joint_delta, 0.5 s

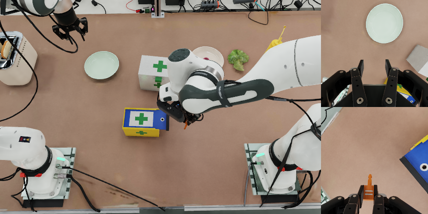R joints 54 -3 14 -134 10 117 -74, 128 -114 194, -24 -15 -96, 67 69 -27, 21. L joints -2 -11 -16 -123 -3 113 -37, 468 356 329, 0 0 -100, 33 -94 0, 49. Camera -231 7 1070, 44 -1 -90, -3 -100 0

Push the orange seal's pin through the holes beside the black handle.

R567694517761309311808479 L500500500500500500500501
